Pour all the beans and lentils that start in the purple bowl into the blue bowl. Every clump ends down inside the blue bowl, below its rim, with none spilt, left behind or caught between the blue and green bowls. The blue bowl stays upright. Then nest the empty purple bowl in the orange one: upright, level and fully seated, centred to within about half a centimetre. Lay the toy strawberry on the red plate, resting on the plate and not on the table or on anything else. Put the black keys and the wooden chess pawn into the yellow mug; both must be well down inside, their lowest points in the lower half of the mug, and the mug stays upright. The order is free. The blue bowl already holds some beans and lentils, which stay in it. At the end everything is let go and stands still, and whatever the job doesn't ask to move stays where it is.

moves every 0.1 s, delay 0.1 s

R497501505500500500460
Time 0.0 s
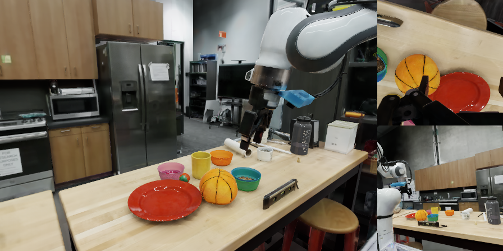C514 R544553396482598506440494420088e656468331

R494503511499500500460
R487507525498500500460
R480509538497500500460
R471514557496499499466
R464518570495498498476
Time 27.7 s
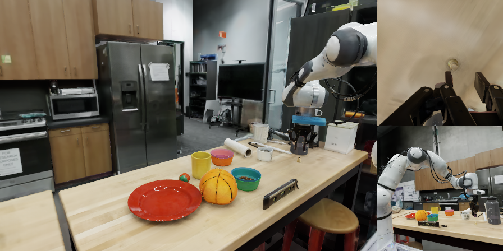C514 R642597519497600498407498536034e627482413

R504501509502501496500
R504501509502501496500
R503502508502500497500
R501502506
R500501504
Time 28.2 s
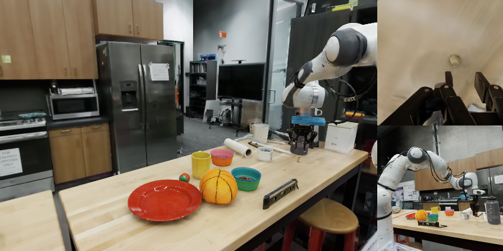C514 R643597520499600499407500537034e627482413

R501500503
R501500501
hold
hold
hold
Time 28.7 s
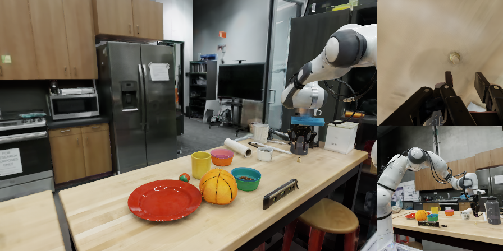C514 R643598521500600500407500537034e627482414

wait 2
R499502498
R500505497
R500512495
R499519494
R499525492
R499529491
R499527492
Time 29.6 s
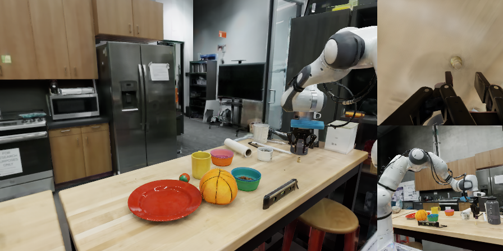C514 R643602521500600499407501537034e627484415

R499524494
R499517496
R499511497
R498506497
R498504497
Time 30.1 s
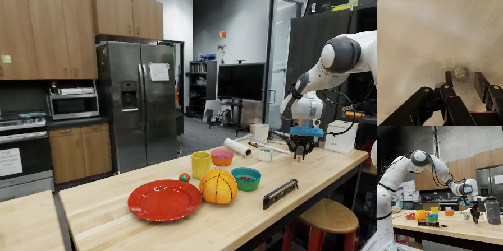C514 R643610520501600499407502537034e627486417

R498502497
R498502497
R498501497
R498501497
R498501497
R498501497
R498501497501500502466
R498501497501500502466
R499500498500499501469
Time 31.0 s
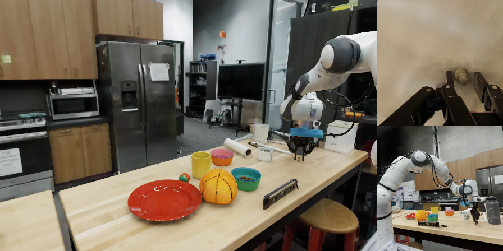C514 R643611519501600500407501537026e627487418

R499499498500499501480
R499498498500499500485
R499498498500500500485
R499498498500500500485
R499498498
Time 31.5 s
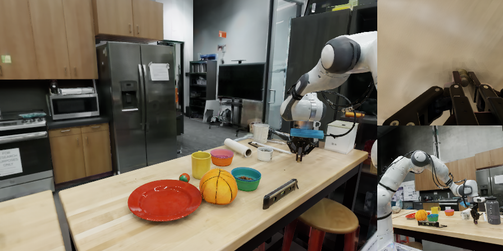C514 R643612519500600500407500537015e627487418

R500498498
R500498499
hold
hold
hold
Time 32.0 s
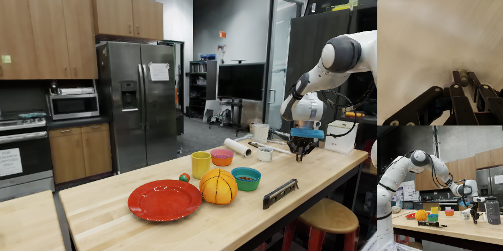C514 R643611519500600500407500537015e627486417

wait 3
R499496500
R499492500
R492483498
R485475495500499500490
R470466489
R458460483498498499490
